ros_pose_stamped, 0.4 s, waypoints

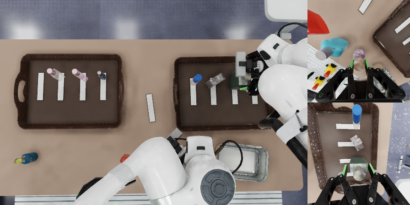R 634 -326 83, 0 27 -96, 100 0 0, 78. L 351 -123 92, 0 1 -100, 71 -70 -1, 42. Camera 465 13 854, 10 -3 -99, 0 -100 3
right_pose: {position: {x: 0.6339, y: -0.3259, z: 0.0828}, orientation: {x: -0.700, y: -0.701, z: -0.096, w: 0.098}}
right_gripper: {position: 0.0778}
left_pose: {position: {x: 0.3506, y: -0.1234, z: 0.0921}, orientation: {x: -0.923, y: -0.385, z: -0.003, w: 0.004}}
left_gripper: {position: 0.0418}

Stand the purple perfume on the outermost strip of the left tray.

right_pose: {position: {x: 0.6347, y: -0.3260, z: 0.0931}, orientation: {x: -0.701, y: -0.700, z: -0.093, w: 0.100}}
right_gripper: {position: 0.0772}
left_pose: {position: {x: 0.3504, y: -0.1229, z: 0.0947}, orientation: {x: -0.923, y: -0.384, z: -0.003, w: 0.004}}
left_gripper: {position: 0.0011}
